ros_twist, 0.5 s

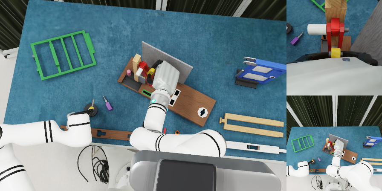R 487 19 191, 27 61 -75, 92 -38 2, 11, tips -9 85 130, -8 121 136, -15 90 84, -33 89 79, -52 94 76. L 339 230 96, 56 -53 -63, -14 69 -70, 14, tips -7 74 133, -5 113 140, 6 84 87, 23 85 82, 42 91 79. Camera 202 15 1118, 21 2 -98, 10 -99 0

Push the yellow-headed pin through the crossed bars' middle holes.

right_twist: {linear: {x: 0.000, y: 0.000, z: 0.000}, angular: {x: 0.00, y: 0.00, z: 0.00}}
right_gripper: {position: 0.000}
right_thumb: {thumb_x: 0.000, thumb_y: 0.000, thumb_z: 0.000}
right_index: {index_x: 0.000, index_y: 0.000, index_z: 0.000}
right_middle: {middle_x: 0.000, middle_y: 0.000, middle_z: 0.000}
right_ring: {ring_x: 0.000, ring_y: 0.000, ring_z: 0.000}
right_little: {little_x: 0.000, little_y: 0.000, little_z: 0.000}
left_twist: {linear: {x: 0.046, y: -0.102, z: 0.027}, angular: {x: -0.37, y: -0.04, z: -0.16}}
left_gripper: {position: 0.000}
left_thumb: {thumb_x: 0.000, thumb_y: 0.000, thumb_z: 0.000}
left_index: {index_x: 0.000, index_y: 0.000, index_z: 0.000}
left_middle: {middle_x: 0.000, middle_y: 0.000, middle_z: 0.000}
left_ring: {ring_x: 0.000, ring_y: 0.000, ring_z: 0.000}
left_little: {little_x: 0.000, little_y: 0.000, little_z: 0.000}
